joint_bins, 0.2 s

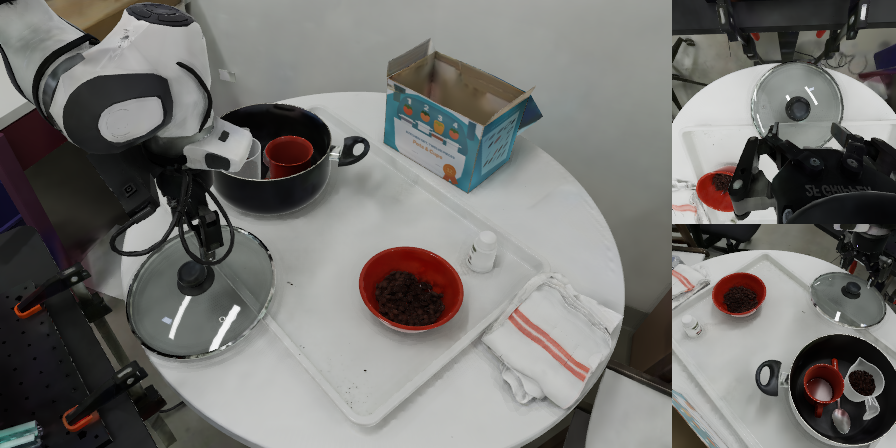R joints -2 6 2 -158 -5 159 7, 367 9 129, -9 0 -100, 2 100 0, 84. Camera 197 -524 711, 44 54 -72, 78 -62 2

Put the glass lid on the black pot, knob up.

129 128 128 128 128 128 128 255
